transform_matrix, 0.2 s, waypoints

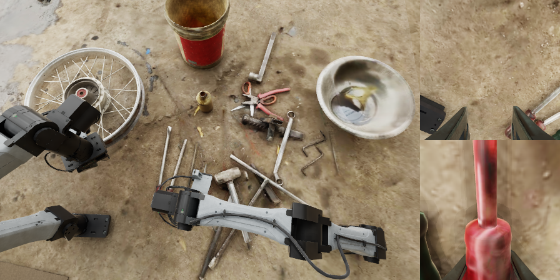R 83 46 1, 8 -3 -100, -15 -99 2, 27. L 193 336 143, -2 0 -100, 57 -82 -1, 35. Camera 72 -3 722, 32 3 -95, 4 -100 -2
right matrix: 0.986 -0.148 0.075 0.083 -0.146 -0.989 -0.032 0.046 0.079 0.021 -0.997 0.001; gripper: 0.027
left matrix: 0.820 0.572 -0.018 0.193 0.573 -0.820 0.005 0.336 -0.012 -0.014 -1.000 0.143; gripper: 0.035

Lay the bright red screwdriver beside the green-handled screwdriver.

right matrix: 0.987 -0.141 0.079 0.082 -0.139 -0.990 -0.027 0.047 0.082 0.016 -0.997 0.003; gripper: 0.000
left matrix: 0.817 0.577 -0.016 0.193 0.577 -0.817 0.004 0.337 -0.011 -0.012 -1.000 0.143; gripper: 0.037
